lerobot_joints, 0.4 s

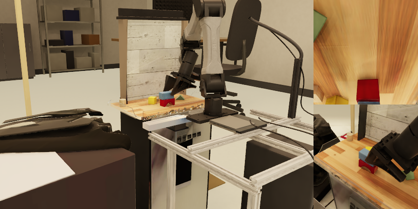R joints -24 102 60 -57 -23 66, 268 -6 58, 3 42 -91, -100 4 -1, 52. Camera -720 754 324, 79 -56 -25, -58 -82 1
{"j1.pos": -24.1, "j2.pos": 102.0, "j3.pos": 59.9, "j4.pos": -56.6, "j5.pos": -23.2, "j6.pos": 66.5, "grip.pos": 71}

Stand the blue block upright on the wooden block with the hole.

{"j1.pos": -24.1, "j2.pos": 102.8, "j3.pos": 59.1, "j4.pos": -56.4, "j5.pos": -23.2, "j6.pos": 66.4, "grip.pos": 72}
